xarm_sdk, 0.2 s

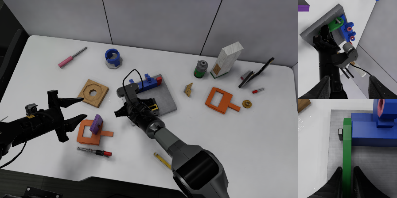R 408 75 35, 44 28 -85, 52 -85 -1, 12. L 294 191 245, 64 -50 -58, 74 23 63, 45. Camera 101 -46 870, 38 6 -92, 16 -99 0
right.set_servo_cartesian([407.9, 74.6, 34.8, -179.5, -31.2, 31.3])
right.set_gripper_position(101)
left.set_servo_cartesian([294.3, 191.2, 245.5, 132.4, 31.5, 77.4])
left.set_gripper_position(384)

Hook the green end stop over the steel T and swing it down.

right.set_servo_cartesian([410.5, 77.2, 46.6, -178.9, -33.3, 31.4])
right.set_gripper_position(77)
left.set_servo_cartesian([294.2, 191.2, 245.7, 132.4, 31.5, 77.3])
left.set_gripper_position(382)
